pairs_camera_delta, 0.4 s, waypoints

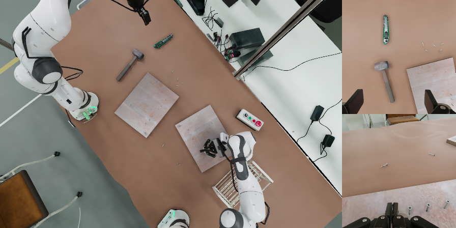R 215 256 1284, -79 34 50, -33 -94 12, 5. L -145 -472 907, 5 13 99, 60 79 -13, 88. Camera 1357, 0 -11 -99

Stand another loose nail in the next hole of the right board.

R: position x=+2 y=+2 z=+8 rotation rx=+0.1 ry=+0.2 rz=-0.1 grip=-5 | L: grip=+1
